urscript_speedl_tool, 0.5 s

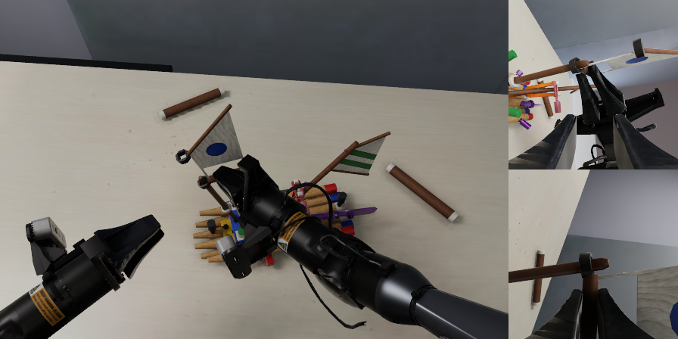R -43 493 309, -72 21 66, -16 -98 13, 11. L -139 479 221, 73 4 68, 15 -98 -11, 26. Camera 734, 0 83 55, 100 0 0

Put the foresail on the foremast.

speedl(in_tool([-0.004, -0.028, 0.002, 0.00, 0.00, 0.00]), a=5) # right
rq_move(255) # right
speedl(in_tool([0.000, 0.000, 0.000, 0.00, 0.00, 0.00]), a=5) # left
rq_move(185) # left
